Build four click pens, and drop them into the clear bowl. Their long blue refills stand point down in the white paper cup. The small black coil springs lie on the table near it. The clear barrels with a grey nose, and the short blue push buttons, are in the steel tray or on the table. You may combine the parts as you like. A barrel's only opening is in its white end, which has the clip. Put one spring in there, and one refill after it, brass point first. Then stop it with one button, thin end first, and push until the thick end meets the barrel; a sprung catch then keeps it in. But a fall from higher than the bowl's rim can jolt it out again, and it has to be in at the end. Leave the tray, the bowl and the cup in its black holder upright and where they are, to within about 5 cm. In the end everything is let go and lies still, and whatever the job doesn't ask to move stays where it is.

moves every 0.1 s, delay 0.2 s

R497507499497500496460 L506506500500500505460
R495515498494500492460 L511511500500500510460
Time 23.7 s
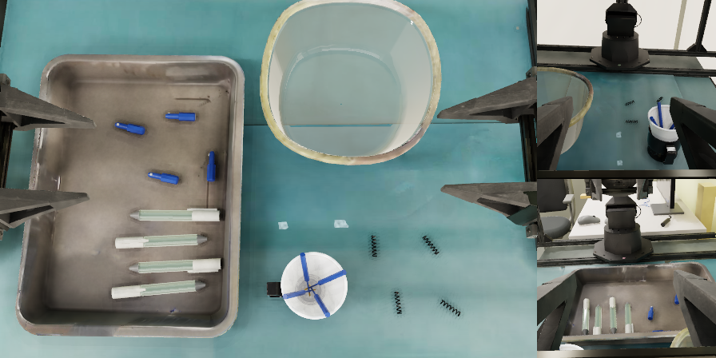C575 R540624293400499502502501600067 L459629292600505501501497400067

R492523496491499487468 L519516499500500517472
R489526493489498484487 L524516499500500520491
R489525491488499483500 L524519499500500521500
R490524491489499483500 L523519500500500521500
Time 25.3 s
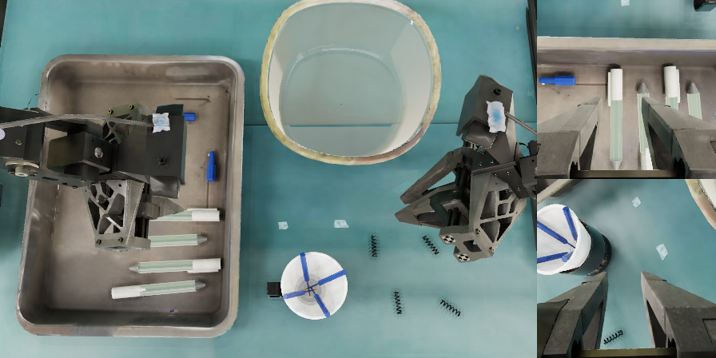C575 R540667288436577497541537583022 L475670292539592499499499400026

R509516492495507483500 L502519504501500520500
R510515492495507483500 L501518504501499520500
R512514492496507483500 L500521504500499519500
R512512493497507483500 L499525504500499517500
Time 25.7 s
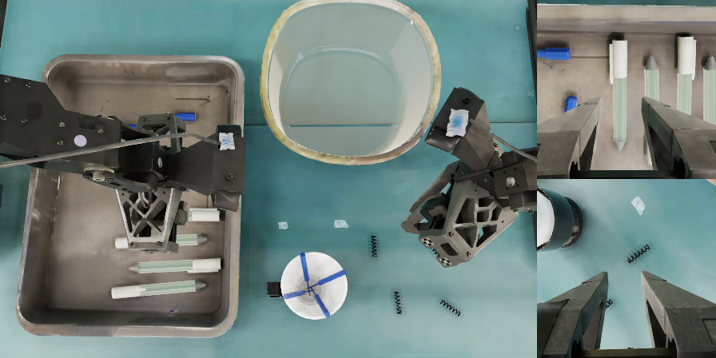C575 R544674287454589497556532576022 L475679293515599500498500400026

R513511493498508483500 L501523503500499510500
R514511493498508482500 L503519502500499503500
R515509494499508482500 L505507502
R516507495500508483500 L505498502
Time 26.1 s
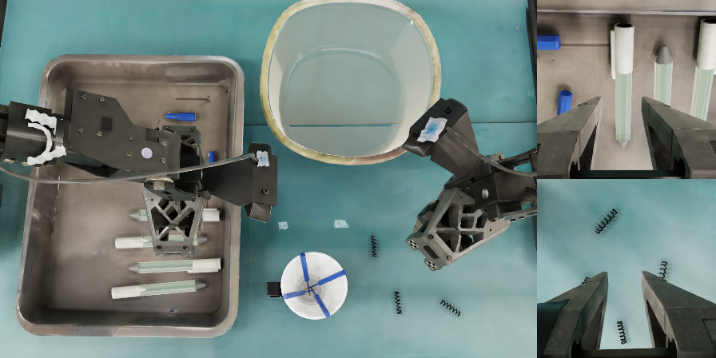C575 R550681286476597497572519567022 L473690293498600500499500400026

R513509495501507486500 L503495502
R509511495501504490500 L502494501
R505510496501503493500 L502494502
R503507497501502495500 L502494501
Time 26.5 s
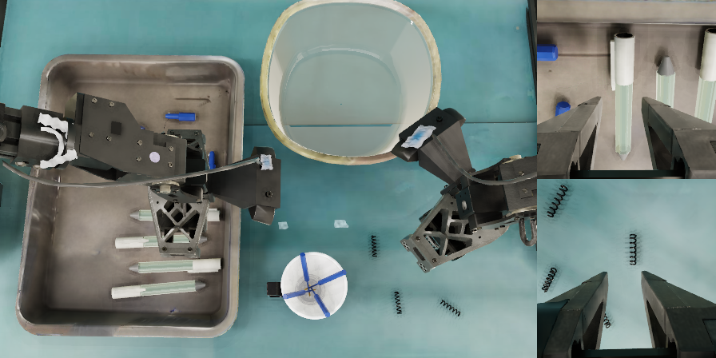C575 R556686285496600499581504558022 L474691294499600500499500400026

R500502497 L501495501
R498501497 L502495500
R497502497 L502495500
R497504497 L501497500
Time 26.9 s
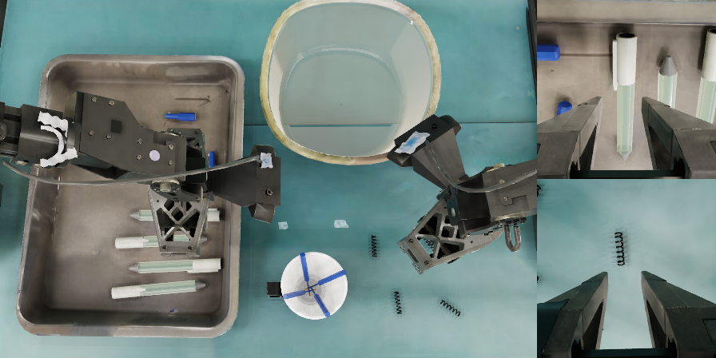C575 R558689285501600499583499556022 L474691294499600500499500400026

R498505497 L501498500
R500506497
R502505498
R502502498
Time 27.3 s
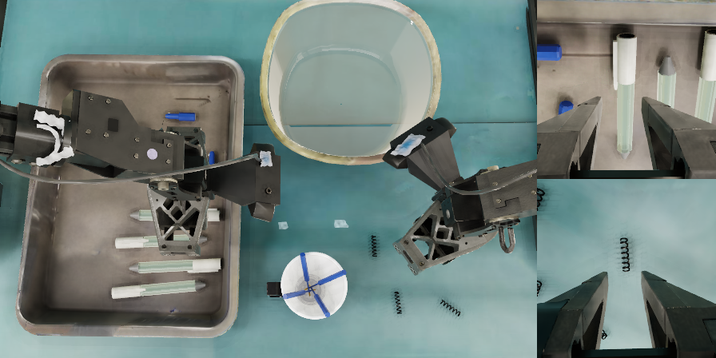C575 R557691284500600499583500555022 L474690294500600500499500400026

R502500498
R503499498
R502499498
R502499498
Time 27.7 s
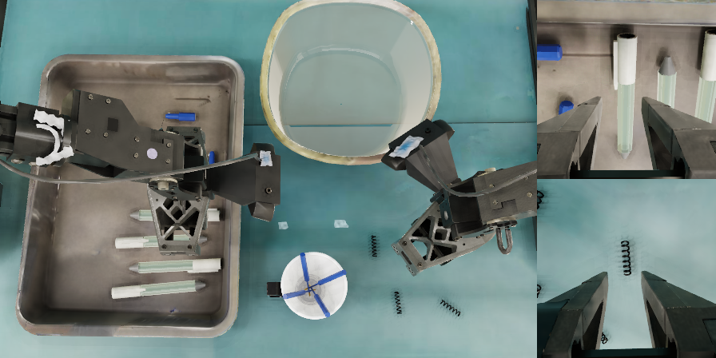C575 R556692284500600499583500555022 L474690294500600500499500400026

R501498498
R501498499
hold
hold
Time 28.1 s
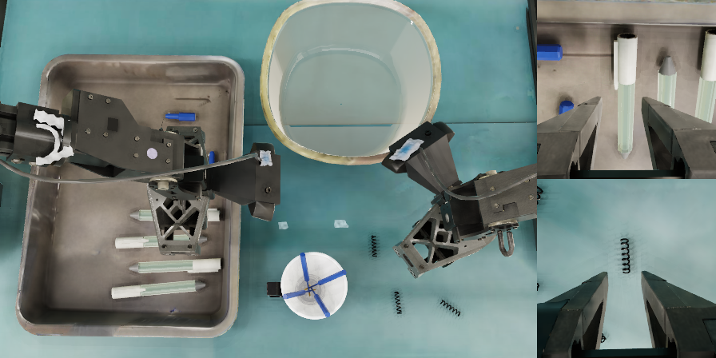C575 R557692284500600500582500557022 L474690294500600500499500400026

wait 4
L502502498
L504503498500501500500
L505504497
L506505497
L506508496
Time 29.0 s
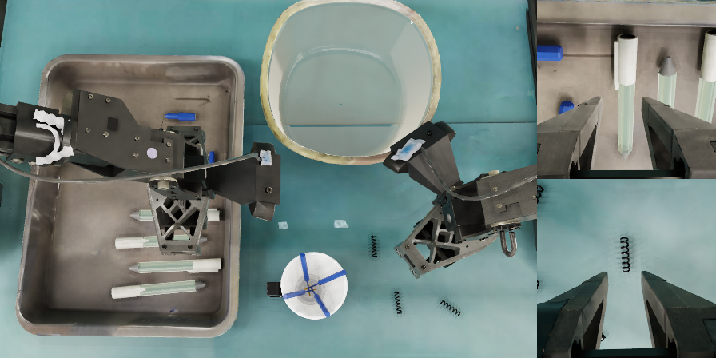C575 R557692284500600500582500557022 L475690294501600500499500400026

L506510495500502501500
L506511495
L505512495
L504511495
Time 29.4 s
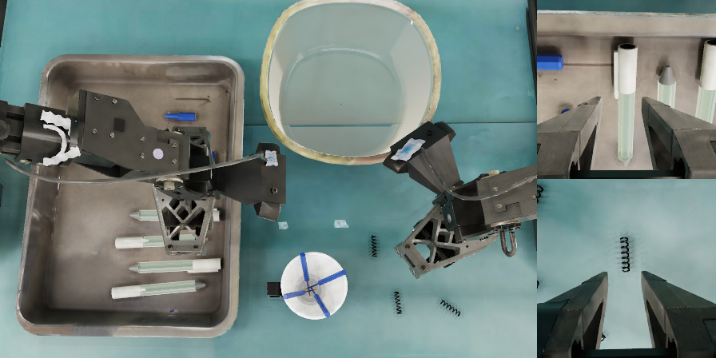C575 R557692284500600500582500557022 L477691294501600500499500400026

L502512495
L502512496
L501511496
L500511496
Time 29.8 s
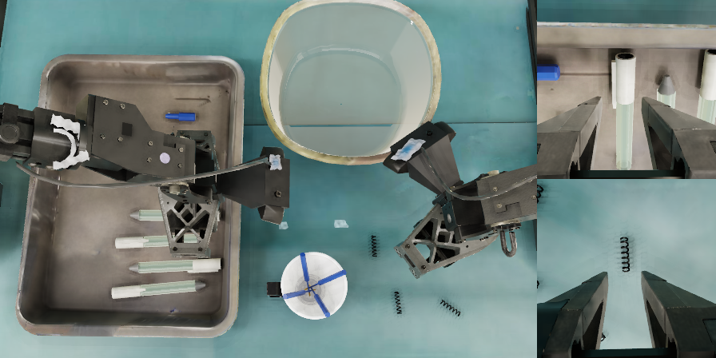C575 R557692284500600500582500557022 L478693294501600500499500400026

L499511496
L499511496
L498511496
L498512496
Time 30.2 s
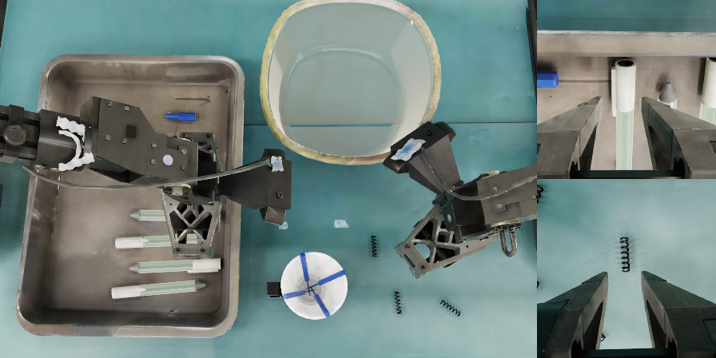C575 R557692284500600500582500557022 L478694294502600500499500400026

L497512496
L497512496
L496512497
L496512496
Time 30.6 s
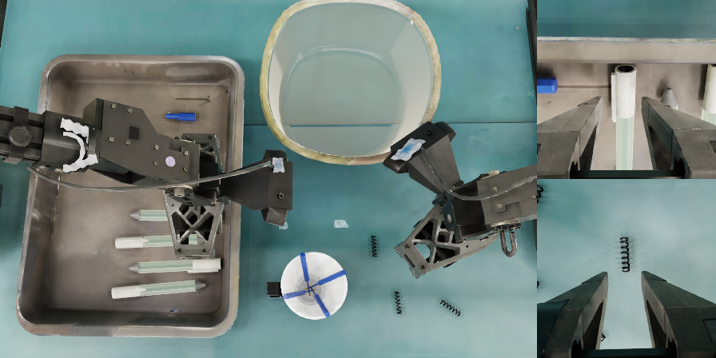C575 R557692284500600500582500557022 L479696294502600500499500400026

L495513496500502503500
L495513496500502503500
L495513496
L495513496
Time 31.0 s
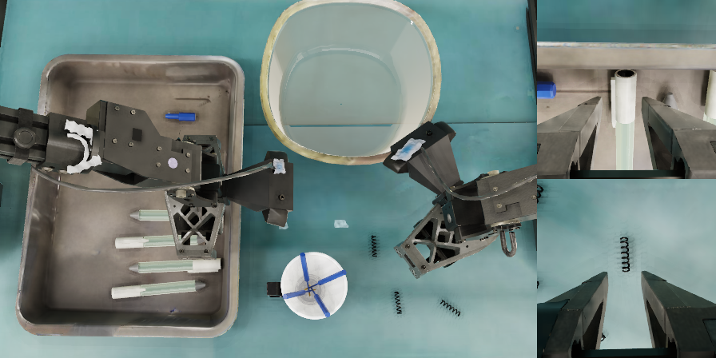C575 R557692284500600500582500557022 L479697294502600500499500400026

L495513497
L495513496
L494513496
L494513497
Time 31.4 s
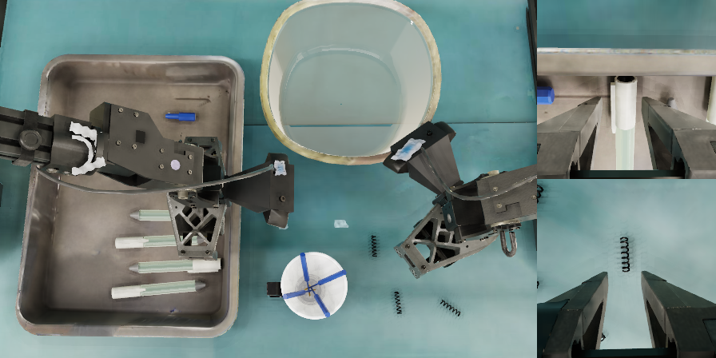C575 R557692284500600500582500557022 L479699294502600500499500400026

L494513496
L494513496
L494513497
L494513496
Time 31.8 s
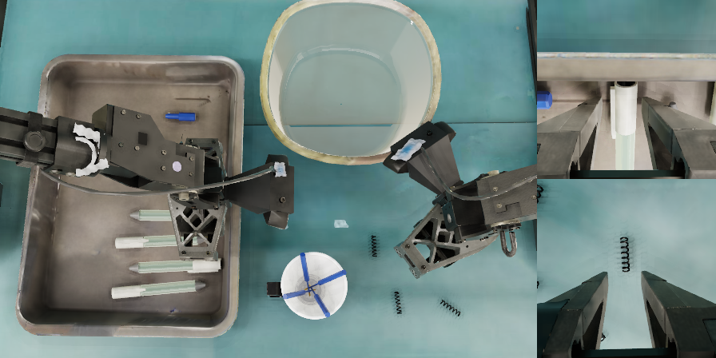C575 R557692284500600500582500557022 L479700294502600500499500400026

L494514496
L500500500500500500500
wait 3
L500500499500500500474
L500499499500500500474
L500488499500500500484
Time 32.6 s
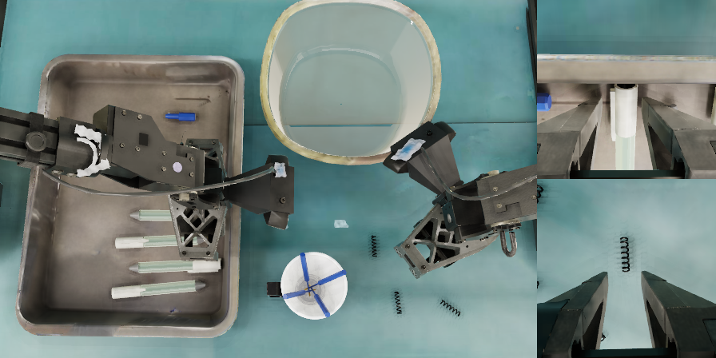C575 R557692284500600500582500557022 L480700294503600500498501400017

L500476499500500500484
L501458499500501499484
L504445499
L504459499
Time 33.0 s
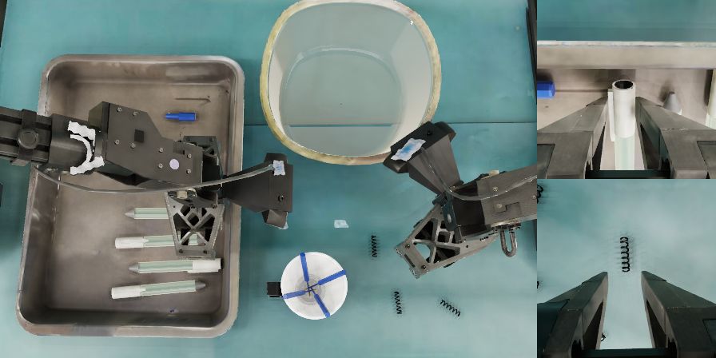C575 R557692284500600500582500557022 L479691294501600501498501400017

L503480499
L502494499
L502496499
L503496499
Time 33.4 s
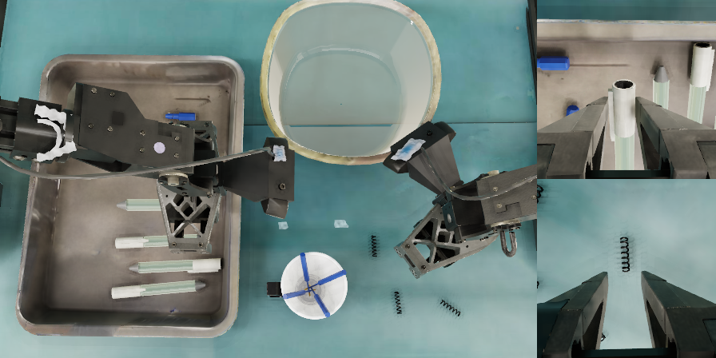C575 R557692284500600500582500557022 L479685294502600501498501400017

L503496499
L503497499
L502498499
hold
hold
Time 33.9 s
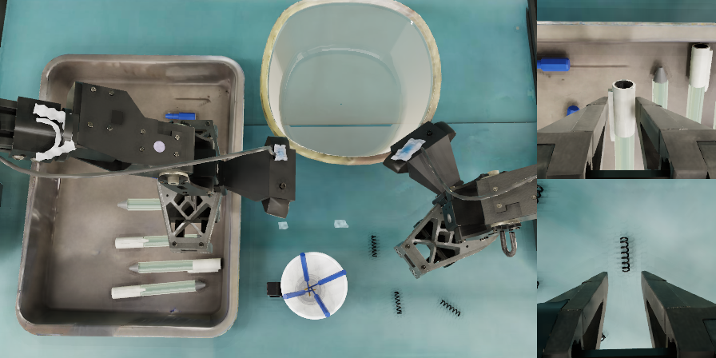C575 R557692284500600500582500557022 L479684294502600501498501400017

hold
R499503501
R498505503499499500500
R499506503
R499507504
R499508505
R499507505500500499500
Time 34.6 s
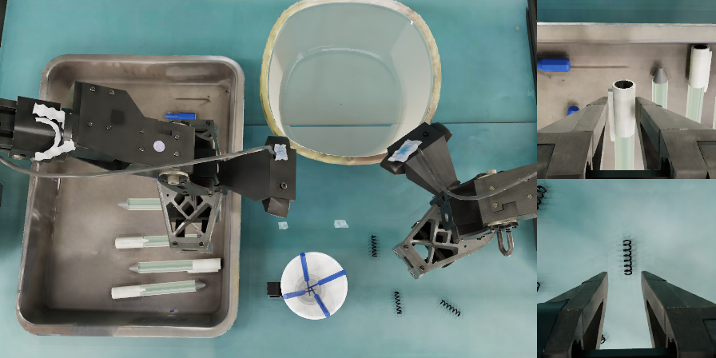C575 R556693284500600499581501558022 L479684294503600501498501400017

R499508504
R499509504
R498508504500500500500
R500508504
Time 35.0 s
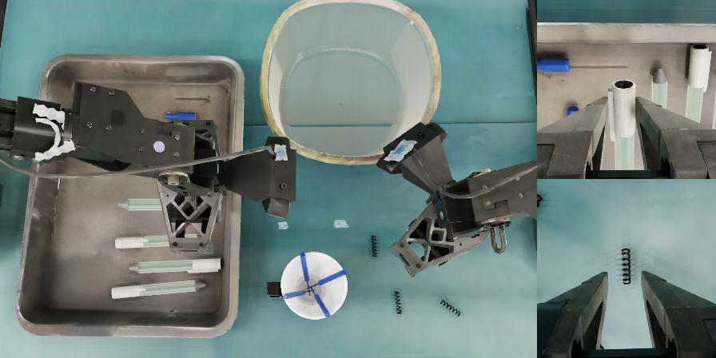C575 R556695285500600499581501559022 L479684294503600500498501400017

R501509503
R501508503
R501507502
R501505502
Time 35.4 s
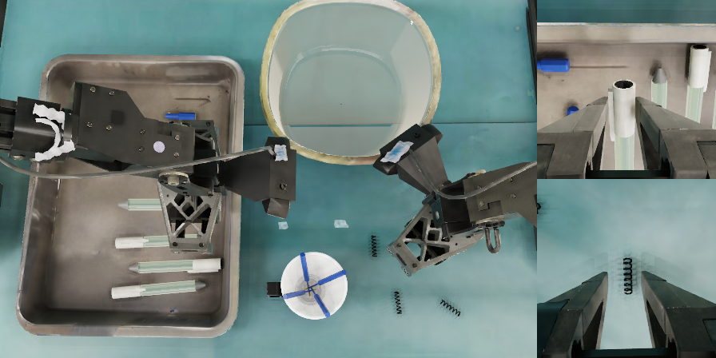C575 R556697285500600499581501559022 L479684294503600500498501400017

R501505502
R501505502
R501505502
R502506502
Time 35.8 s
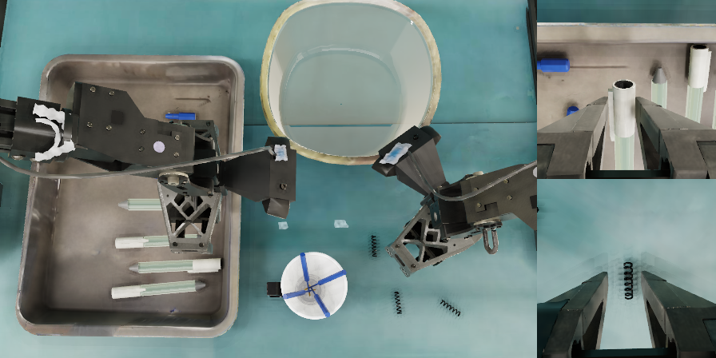C575 R555699285500600499581501559022 L479684294503600500498501400017

R501505502
R502506502
R502505502
R501505502
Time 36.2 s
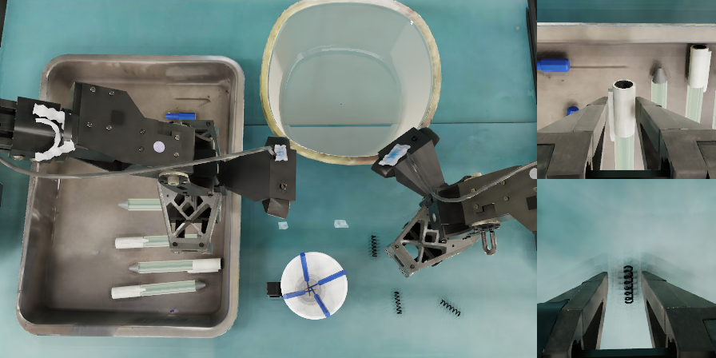C575 R555700285500600499581501559022 L479684294503600500498501400017

R501505502
R501506502
R500500500
R500500500
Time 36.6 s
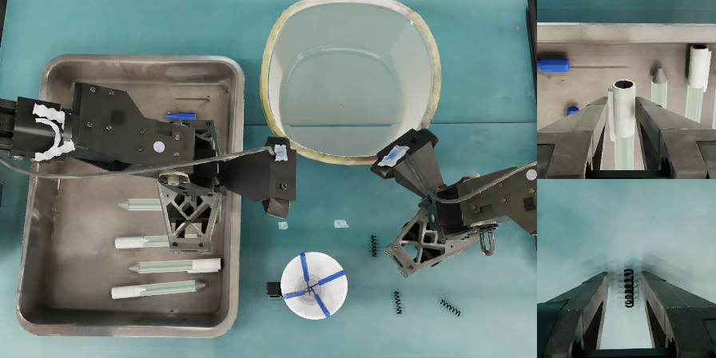C575 R555701285500600499581501559022 L479684294503600500498501400017

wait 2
R500501501500500500478
R500501501500500500478
R500501501500500500490
R501501501500500499495
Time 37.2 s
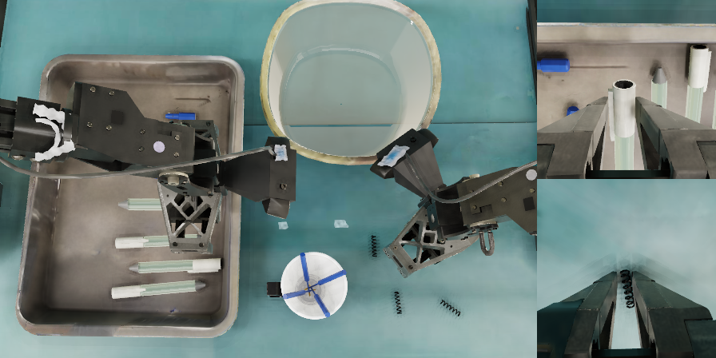C575 R555701285499600499581501559005 L479684294503600500498501400017

R501501501500500499495
R500501501500500500495
R500493501
R500484501
R499469500
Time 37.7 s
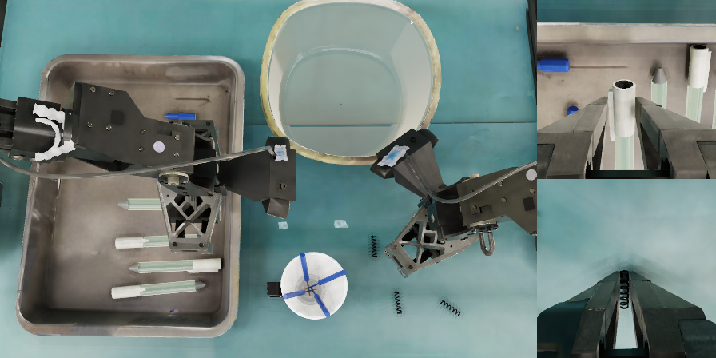C575 R556700285501600499581500559005 L479684294503600500498501400017

R495458500
R493468500
R494483500
R494493500
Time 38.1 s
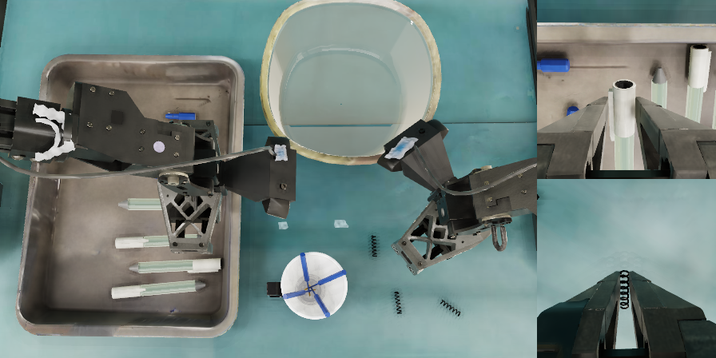C575 R557691285502600499581499559005 L479684294503600500498501400017

R494495499
R496497500
R497498500
R498499500
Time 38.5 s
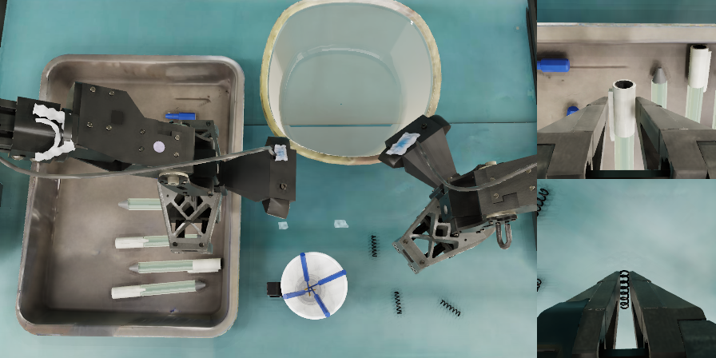C575 R556689285501600499581500559005 L479684294503600500498501400017

hold
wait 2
R499491500503499503495 L500497499501496497490
R498482500506497506495 L499495496502492495490
R495472500511495510495 L498492493504487491490
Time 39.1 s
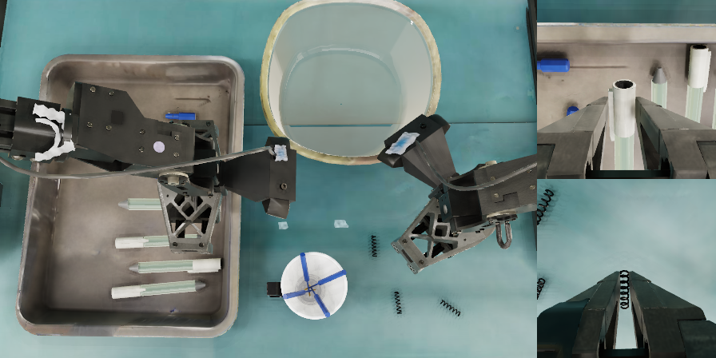C575 R555687286498600501581502559005 L480683293505600501501501400017

R492466498514492512495 L496491492505485488490
R484465497516491514495 L496489491505486486490
R478467498517491514495 L496488491504487485490
R470472497518493514495 L495488491505489484490
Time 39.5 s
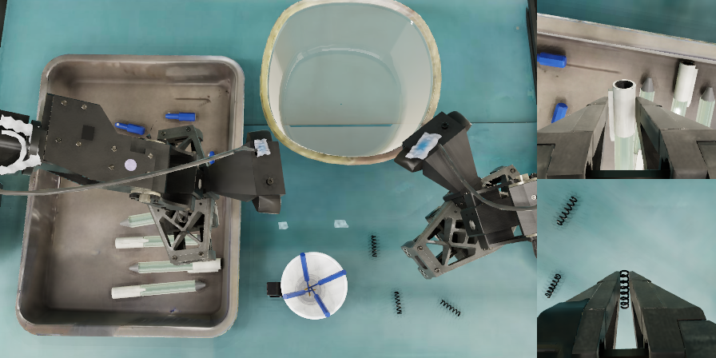C575 R551676285482597516576503565005 L480678290520598508521504402017

R465476496517494514495 L495488491505491484490
R474486497513495509495 L496493494504495489490
R473488497512496509495 L496494495505498489490
R467487497514497511495 L496492495507497487490
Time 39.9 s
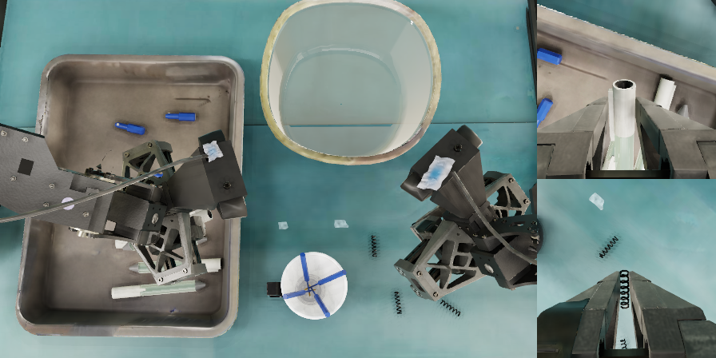C575 R541668284467589531571503570005 L480673287537592516533503406017

R470488495512497509495 L496493494507499489490
R469487495513497510495 L497492492508502488490
R465485495514499512495 L496492493510502487490
R470488495512499510495 L497493494509503489490
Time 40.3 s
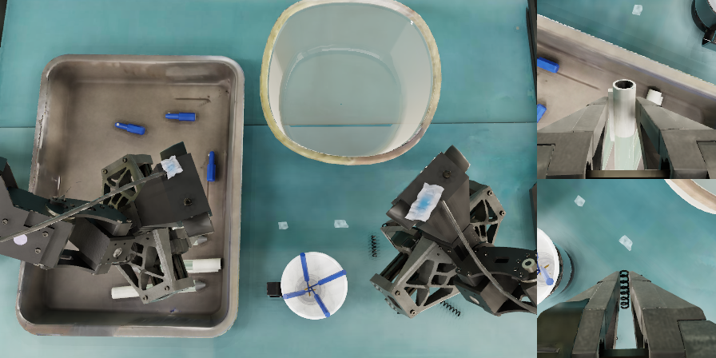C575 R532664283457581540570501571005 L479669284549584522536504407017

R469487494512499511495 L497493493510503489490
R465485494513500514495 L496491494510502488490
R470486495511500512495 L496494495509502490490
R469486495511500512495 L497492494509501489490
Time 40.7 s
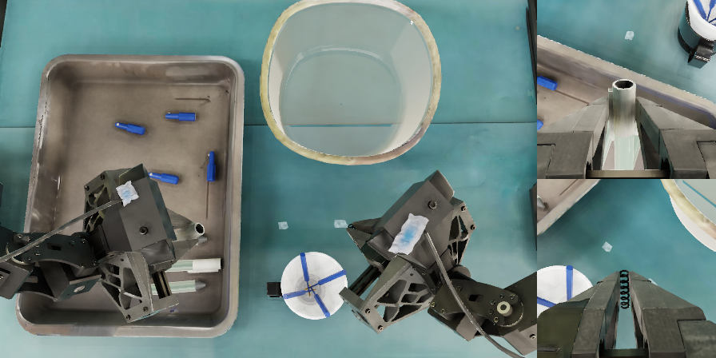C575 R519659282446566552571502571005 L479663280564571529536505407017

R465483494511501515495 L497491495509498486490
R471486494509501513495 L497494496508499489490
R470485493509501514495 L497492495506498487490
R466483493509502517495 L497491496504495485490
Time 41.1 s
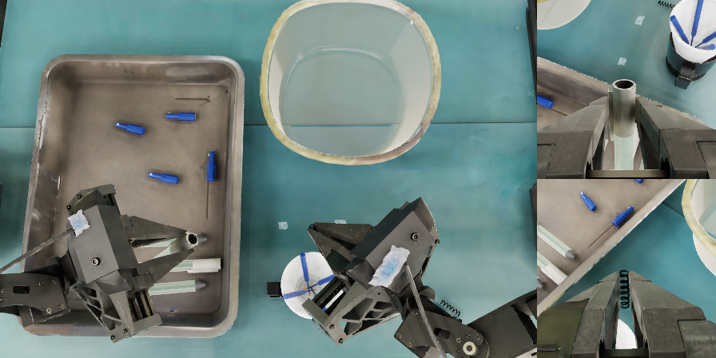C575 R510656281439553559572505569005 L478659276573559533538505408017

R473485493508501514495 L497495497504497488490
R472484493508501515495 L498496496503497488490
R467481492508501518495 L497497496502495486490
R474485493506501514495 L498500497503496490490
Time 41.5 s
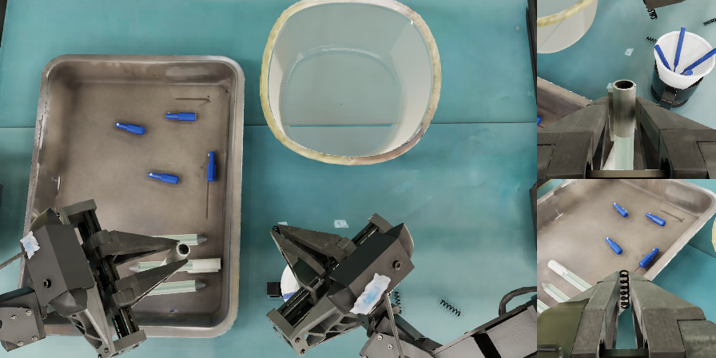C575 R498651280433535565573513567005 L478654274582543538544493411017

R474483494505501516495 L497508497503498493490
R472483496505502518495 L496514499503498495490
R476485497504501515495 L496514499504499497490
R479486499504501513495 L497512500505500499490
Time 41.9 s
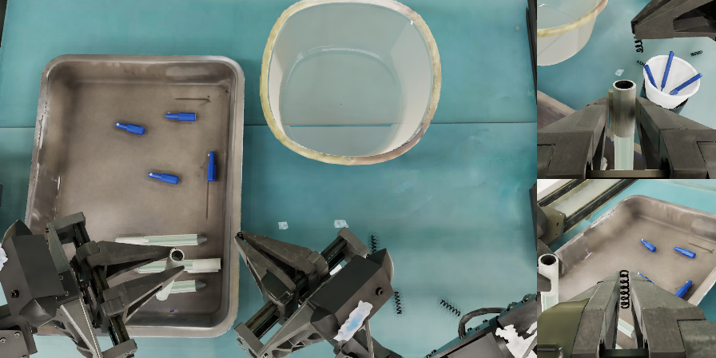C575 R489647277429519568570523567005 L477654271585535540547486413017

R481486500503501513495 L498509503505500501490
R482487499503501513495 L499509504504500501490
R485487500503501511495 L498509504504500502490
R489489500502500509495 L499508504504500502490
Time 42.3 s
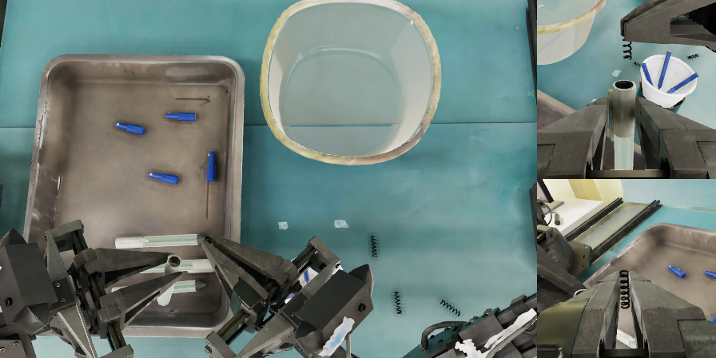C575 R482645276428508569568530567005 L477654271585534540546486412017

R492493500502500507495 L499506503503499501490
R494496499501500505495 L500504503
R494498499501500504495 L500501502
R494499499501500504495
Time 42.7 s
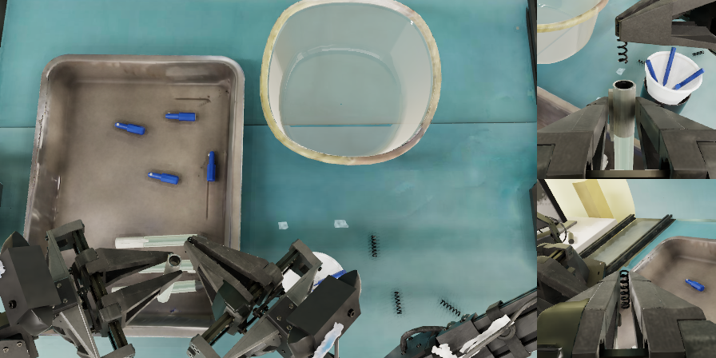C575 R479645276428504569566533568005 L476656271585533541547489412017

R494499499501501505495
R497497500501501504495
R499495500501500503495
R500495501
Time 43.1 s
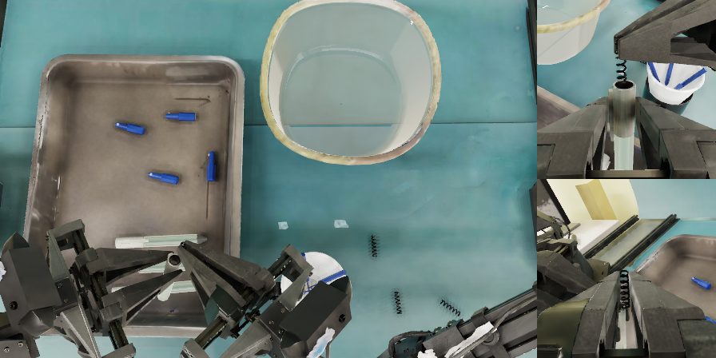C575 R478646275428502569565535567005 L476656272585533541547489412017

R500494501
R500494501
R500494501
R500496501
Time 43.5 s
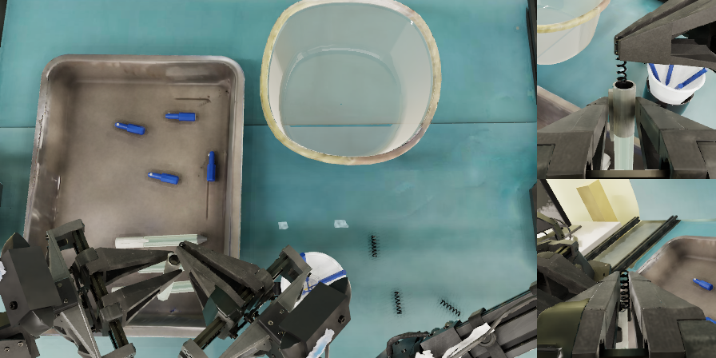C575 R478646275427501569565535568005 L476656272585533541547489412017

R500497502
R501497501
R501498501
R501498500
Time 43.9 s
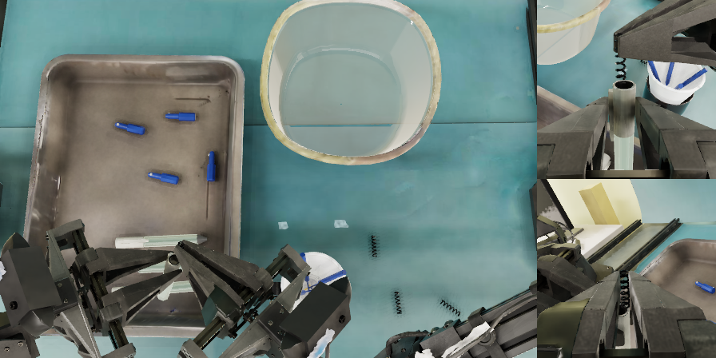C575 R477645275428500569564535568005 L476656272585533541547489412017

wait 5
R501496499
R501492499
R500495498
R498500497
R498502496
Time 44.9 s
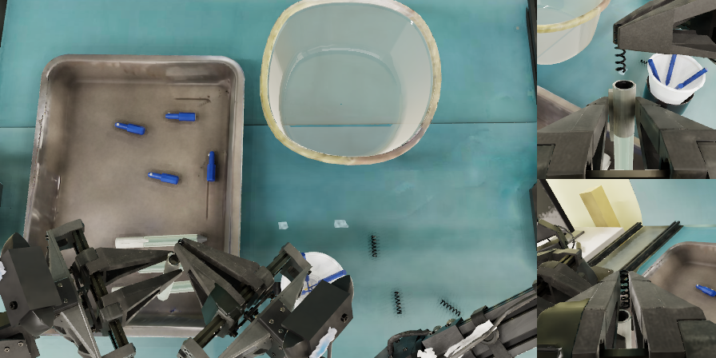C575 R478644276428500569564536568005 L476656272585533541547489412017

R498502496
R498501496
R498501496
R498501496
R498502496
R499504496
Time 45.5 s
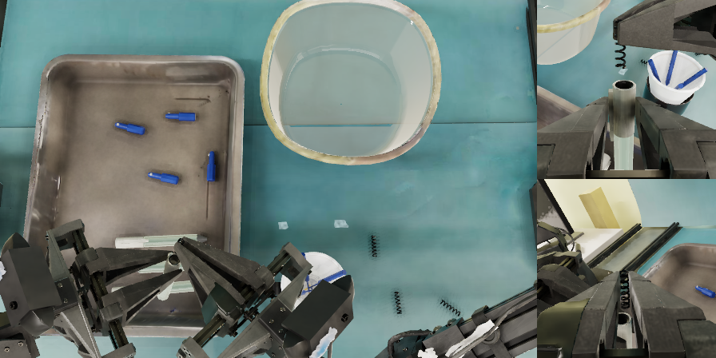C575 R477643276428500569565536567005 L476656272585533541547489412017

R499504496
R499502497
hold
hold
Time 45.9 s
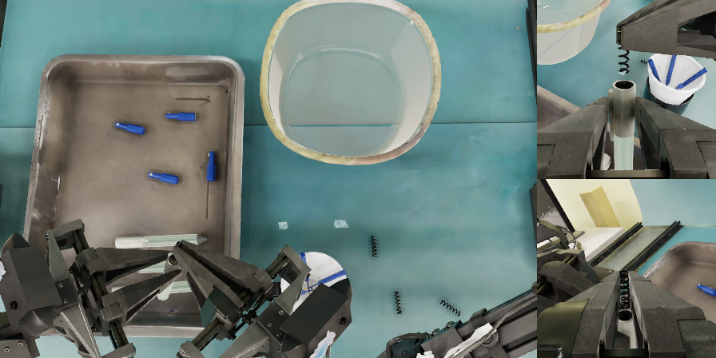C575 R477644275428500569564536567005 L476656272585533541547489412017

hold
R500502500
R500503499
R500504499
R500504499
R499503498
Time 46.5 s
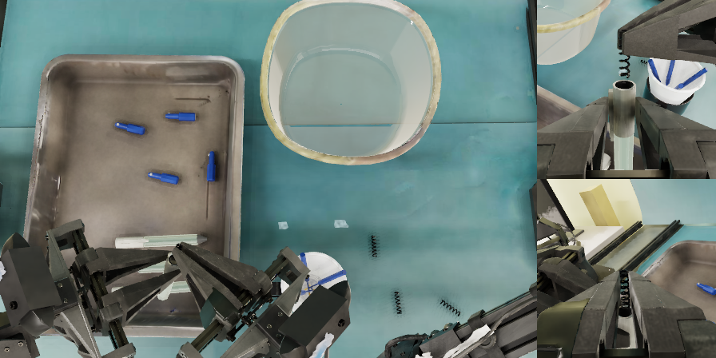C575 R477645274428500569565535568005 L476656272585533541547489412017

R499503498
R499504498
R499503499
R499503499
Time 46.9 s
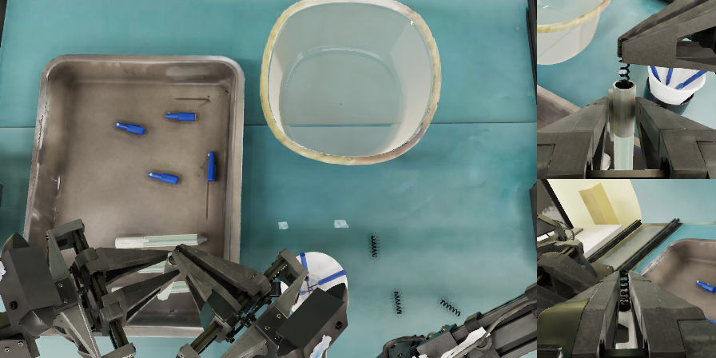C575 R477646274428500569565535568005 L476656272585533541547489412017

R499503499
R499504498
R499504498
R499504499
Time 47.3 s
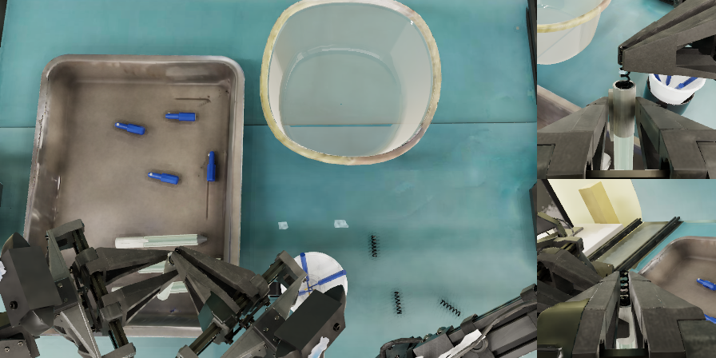C575 R476647274428500569565535568005 L476656272585533541547489412017

R500503499
R500503499
hold
hold
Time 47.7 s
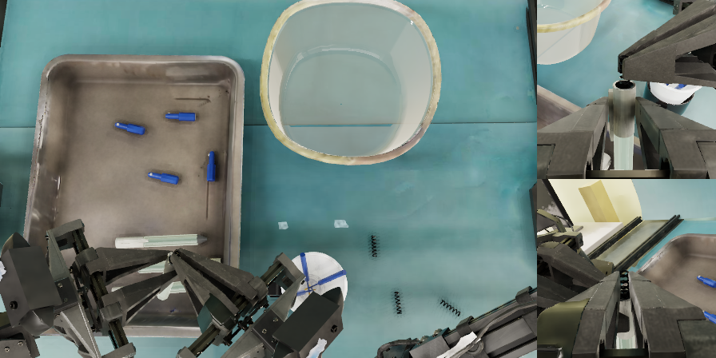C575 R476648273428500569565535567005 L476656272585533541547489412017

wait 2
R500500500500500500517
R500500500500500500517
R500499500500500500513
R500499500
